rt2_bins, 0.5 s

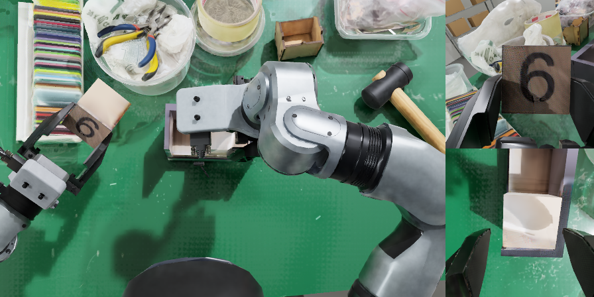R 269 -40 106, 1 26 -97, 100 -5 0, 59. L 281 142 121, 77 -64 -9, -63 -70 -34, 52. Camera 130 -7 746, 18 -3 -98, -5 -100 2

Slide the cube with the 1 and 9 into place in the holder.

0 128 128 127 128 128 128 72 130 138 126 111 115 142 140
